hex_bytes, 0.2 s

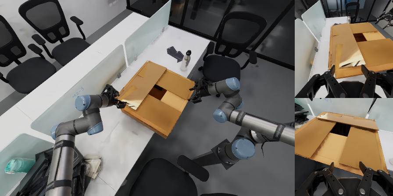R 308 865 521, -60 77 22, 27 -6 96, 87. L -174 797 446, 42 76 49, 76 -1 -65, 87. Camera 1107, 0 87 50, 100 0 0

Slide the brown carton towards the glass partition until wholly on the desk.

7287267F97F07EF85C0007FE7FF803800800800003
